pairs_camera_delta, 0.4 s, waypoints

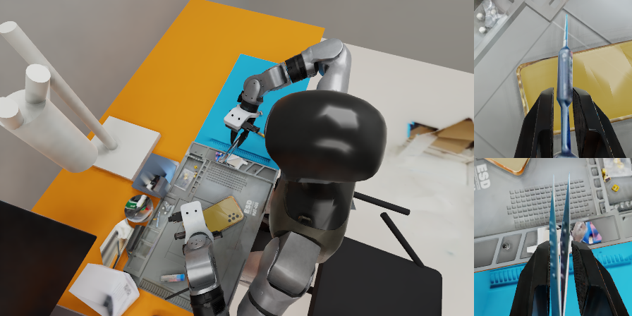R -2 -44 750, -32 82 47, -84 -48 26, 15. L -104 178 694, -16 -10 98, 96 -25 13, 13. Camera 746, -1 -45 -89

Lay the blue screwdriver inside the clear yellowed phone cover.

R: position x=+0 y=+0 z=+0 grip=-2 | L: position x=+5 y=-19 z=+2 rotation rx=-0.1 ry=+14.5 rz=+28.0 grip=-3
